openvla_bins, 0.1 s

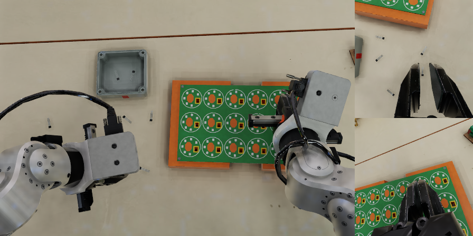R 153 -26 646, 3 -58 82, 100 0 -3, 1. L -79 71 652, 52 9 85, 18 96 -21, 13. Camera 690, -8 -26 -96

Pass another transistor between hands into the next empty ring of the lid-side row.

128 128 130 128 129 128 0 128 129 130 125 124 130 44
